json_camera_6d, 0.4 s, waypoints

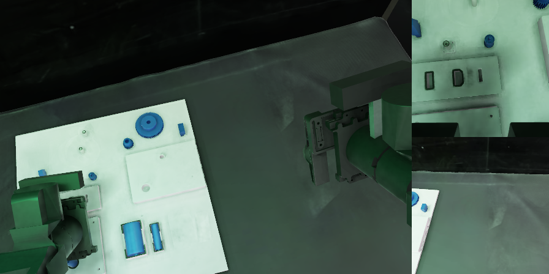R 186 17 563, -23 -37 90, 95 -30 12, 73. L -228 192 710, -5 -8 100, 99 -14 4, 10. Camera 757, -2 -42 -91
{"right": {"position": [0.186, 0.017, 0.563], "rotation": [-0.227, -0.879, -0.419, 0.945, -0.302, 0.122], "gripper": 0.073}, "left": {"position": [-0.228, 0.192, 0.710], "rotation": [-0.135, -0.987, -0.083, 0.989, -0.139, 0.042], "gripper": 0.010}}

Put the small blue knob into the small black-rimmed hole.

{"right": {"position": [0.186, 0.017, 0.563], "rotation": [-0.228, -0.880, -0.417, 0.945, -0.303, 0.122], "gripper": 0.073}, "left": {"position": [-0.228, 0.192, 0.710], "rotation": [-0.135, -0.987, -0.083, 0.989, -0.139, 0.042], "gripper": 0.023}}
